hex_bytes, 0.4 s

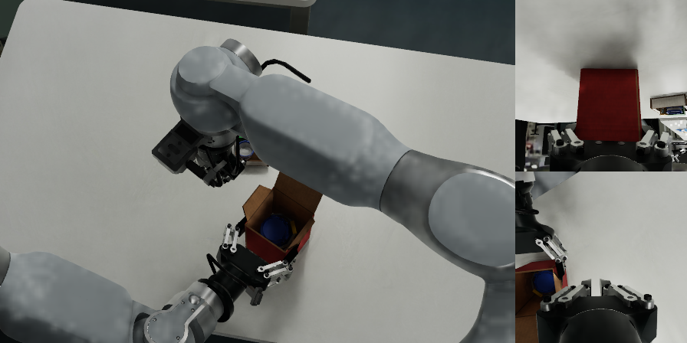R -63 1044 418, -2 100 0, -75 -2 67, 12. L 34 1130 370, 54 41 74, -81 1 59, 79. Camera 1204, 0 92 38, 100 0 0

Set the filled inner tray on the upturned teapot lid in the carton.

6E78EA8B6753953B3CDEB800800800800800800324
